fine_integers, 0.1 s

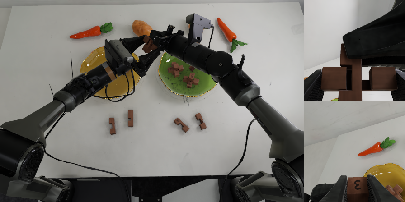R 411 -21 319, 68 65 -34, 32 -68 -65, 18. L 393 -1 295, 55 -84 5, -83 -53 17, 61. Camera 0 0 850, 37 -1 -93, -2 -100 0
41135,-2084,31897,-20751,120,-10484,1755,39301,-141,29474,15994,-6910,15306,6051

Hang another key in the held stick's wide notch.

42099,-1718,31106,-20869,215,-10253,244,39351,15,29269,16081,-6900,15265,4920
